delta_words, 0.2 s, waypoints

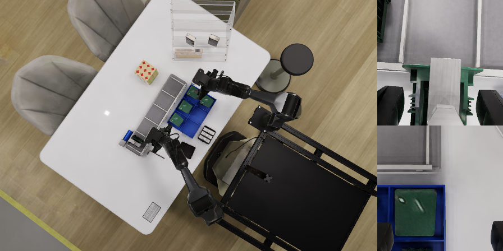R 62 1024 258, -40 88 26, 51 -2 86, 69. L -156 1080 5, -42 87 24, 52 1 85, 50. Camera 1187, 0 100 5, 100 0 0

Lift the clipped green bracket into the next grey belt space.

R near 1 tipaway 0 open 1 L left 11 up 12 near 2 tipnear 1 cw 1 tipleft 3 close 15
